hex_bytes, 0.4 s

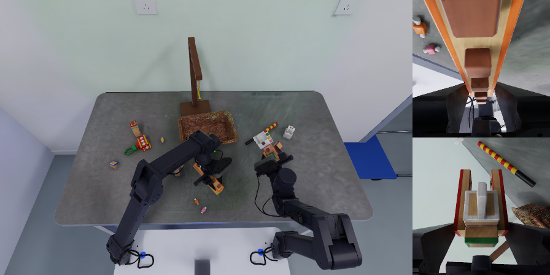R 279 802 464, -2 14 99, -67 73 -12, 63. L 52 867 336, 40 78 -48, 74 4 67, 31. Camera 955, 1 83 56, 100 -1 0

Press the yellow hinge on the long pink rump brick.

800800800800800800C0871B65A810815B38702FFF
